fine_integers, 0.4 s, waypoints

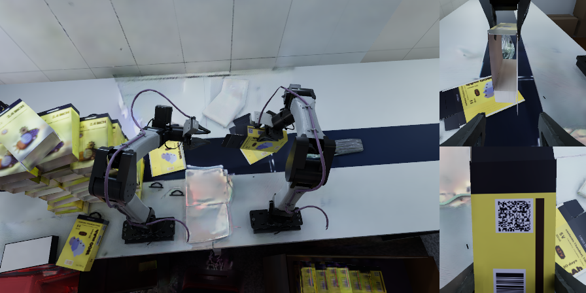R 296 -208 190, 3 56 -83, 100 -8 -2, 44. L 296 -1 199, -7 -97 -22, -100 7 1, 41. Camera -145 -22 968, 46 -3 -89, -8 -100 -1
29636,-20751,19029,-19644,-17986,-5904,4377,29594,-119,19949,13201,-14051,10404,4118

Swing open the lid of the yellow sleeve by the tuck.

29632,-20750,19035,-19623,-18017,-5915,3342,28693,-6534,18492,13027,-13898,10327,2032
